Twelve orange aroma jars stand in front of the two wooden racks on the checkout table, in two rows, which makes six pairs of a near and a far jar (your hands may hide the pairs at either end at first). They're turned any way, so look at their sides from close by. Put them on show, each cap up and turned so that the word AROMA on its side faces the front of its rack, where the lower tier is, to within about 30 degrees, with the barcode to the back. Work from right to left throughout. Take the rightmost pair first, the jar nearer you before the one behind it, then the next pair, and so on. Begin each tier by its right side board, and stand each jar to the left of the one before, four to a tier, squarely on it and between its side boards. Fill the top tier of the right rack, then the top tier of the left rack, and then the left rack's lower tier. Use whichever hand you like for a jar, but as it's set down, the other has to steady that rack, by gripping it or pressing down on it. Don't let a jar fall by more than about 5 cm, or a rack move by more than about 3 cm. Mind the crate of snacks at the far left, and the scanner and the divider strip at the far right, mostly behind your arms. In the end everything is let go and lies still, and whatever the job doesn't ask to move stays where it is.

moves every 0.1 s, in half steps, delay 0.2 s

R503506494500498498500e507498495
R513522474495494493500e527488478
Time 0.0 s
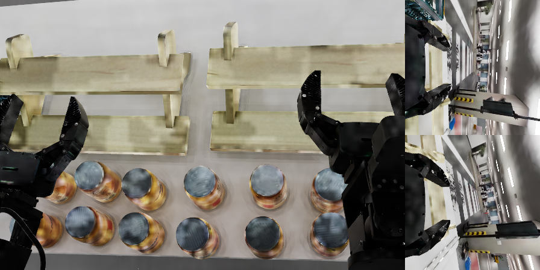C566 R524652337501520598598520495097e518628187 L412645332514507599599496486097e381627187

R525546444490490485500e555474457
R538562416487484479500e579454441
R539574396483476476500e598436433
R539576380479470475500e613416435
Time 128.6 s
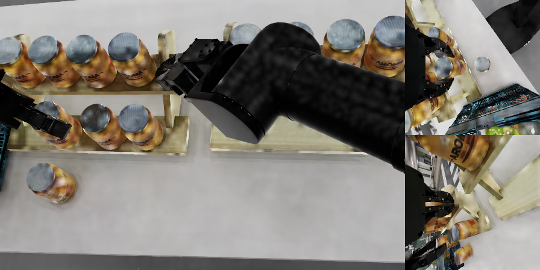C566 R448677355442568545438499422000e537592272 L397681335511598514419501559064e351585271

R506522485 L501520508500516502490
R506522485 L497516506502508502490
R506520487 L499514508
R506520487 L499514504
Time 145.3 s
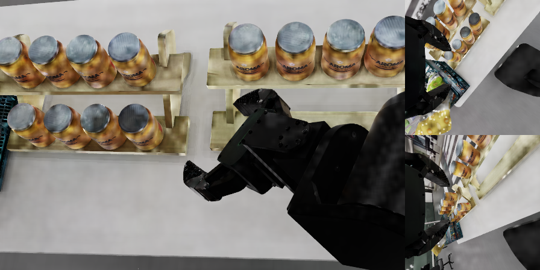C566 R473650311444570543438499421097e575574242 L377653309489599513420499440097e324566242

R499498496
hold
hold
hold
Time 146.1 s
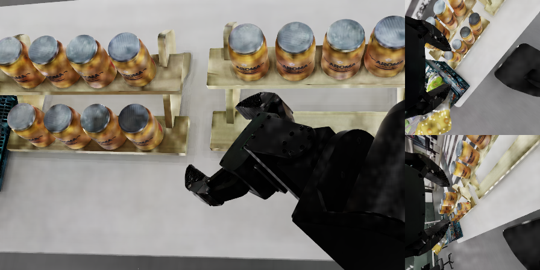C566 R474649310444570543438499421097e576574241 L377653309489599513420499440097e324566242

hold
hold
hold
hold
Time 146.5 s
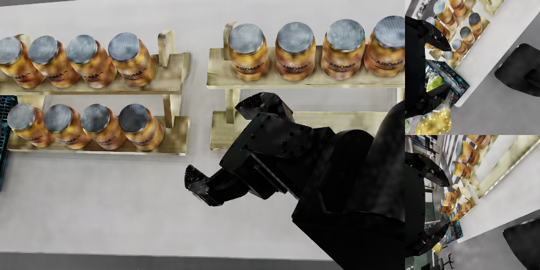C566 R474649310444570543438499421097e576574241 L377653309489599513420499440097e324566242

hold
hold
hold
hold
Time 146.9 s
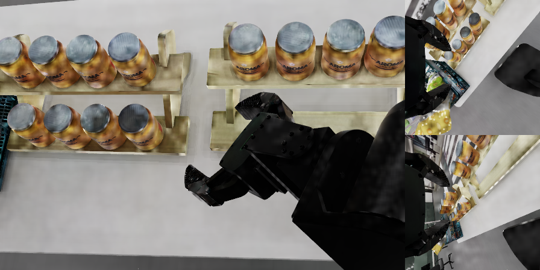C566 R474649310444570543438499421097e576574241 L377653309489599513420499440097e324566242

done
